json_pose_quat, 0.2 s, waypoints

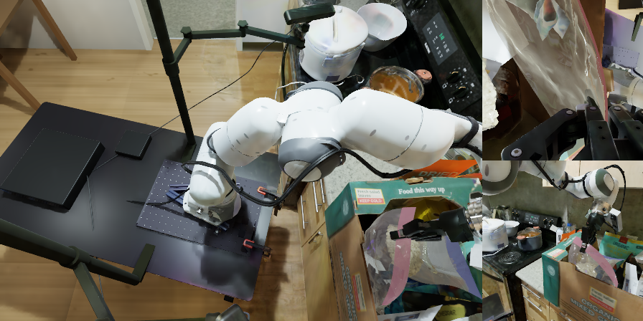R 509 -80 779, -63 -14 -76, -75 -14 65, 6. Camera 161 -354 1513, -12 47 -88, 97 24 0
{"arm": {"position": [0.509, -0.080, 0.779], "rotation": [0.273, 0.724, -0.597, -0.213], "gripper": 0.006}}

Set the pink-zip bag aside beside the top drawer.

{"arm": {"position": [0.500, -0.091, 0.857], "rotation": [0.239, 0.740, -0.605, -0.170], "gripper": 0.000}}
